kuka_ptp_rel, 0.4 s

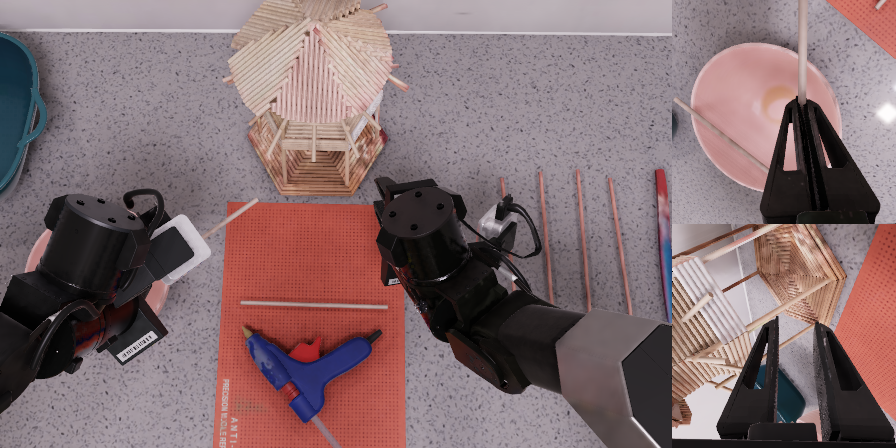R joints 39 117 -60 -26 -18 112, 413 -54 99, 74 26 -62, -64 0 -76, 20. L joints -29 96 -59 20 8 29, 319 180 127, 42 -14 -90, -76 -59 -26, 3. Camera 149 7 857, 30 -2 -95, 0 -100 2

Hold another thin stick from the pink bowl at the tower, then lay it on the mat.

R: PTP_REL {A1 0.02, A2 0.03, A3 -0.05, A4 0.03, A5 -0.03, A6 0.04}
R: GRIP(20.4)
L: PTP_REL {A1 0.19, A2 3.83, A3 -0.89, A4 -6.98, A5 -2.01, A6 15.32}
L: GRIP(0.0)
